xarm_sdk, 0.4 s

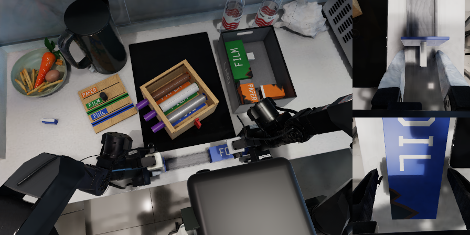R 225 -203 27, 2 26 -96, 100 -4 1, 72. L 238 80 23, -2 -65 -76, -100 4 -1, 31. Camera 162 40 743, 29 -7 -96, -24 -97 0
right.set_servo_cartesian([225.4, -203.4, 27.4, 179.5, -15.3, 87.9])
right.set_gripper_position(601)
left.set_servo_cartesian([238.3, 79.9, 23.0, -179.3, -40.5, -93.0])
left.set_gripper_position(258)

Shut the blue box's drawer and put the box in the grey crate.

right.set_servo_cartesian([224.6, -202.9, 25.8, 179.7, -15.3, 87.9])
right.set_gripper_position(0)
left.set_servo_cartesian([235.5, 78.2, 19.2, -180.0, -40.2, -92.6])
left.set_gripper_position(0)
